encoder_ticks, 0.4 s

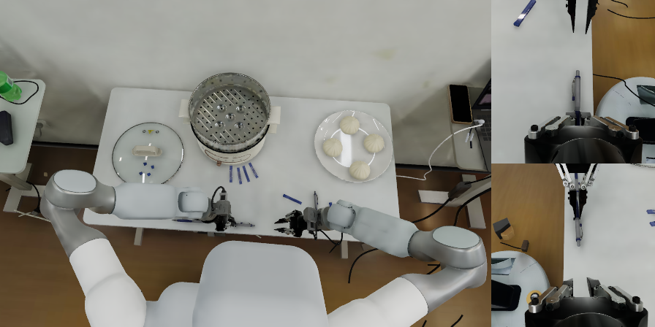R joints 15 33 -96 98 42 2 -24, 333 -121 37, 1 64 -77, 100 0 1, 21. L joints -17 -51 95 -103 -54 25 11, 332 34 24, 1 -42 -91, -100 -3 0, 8. Camera 59 -9 1381, 35 1 -93, 7 -100 1
2214,2419,951,3163,2520,2069,1773,21,1851,1471,3133,871,1432,2334,2174,8

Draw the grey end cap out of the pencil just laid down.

2181,2493,973,3164,2546,2029,1821,23,1853,1456,3159,894,1438,2303,2171,0
